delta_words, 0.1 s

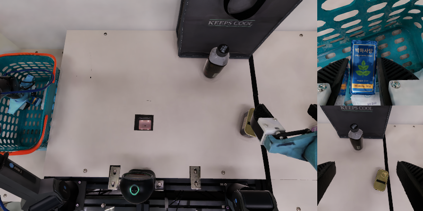R 261 375 95, 1 65 76, 100 -2 0, 94. L -570 779 255, -31 94 13, 33 -3 94, 40. Camera 840, -1 96 28, 100 1 0

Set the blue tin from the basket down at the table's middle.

L right 6 up 84 near 6 tipaway 1 tipleft 1 close 40
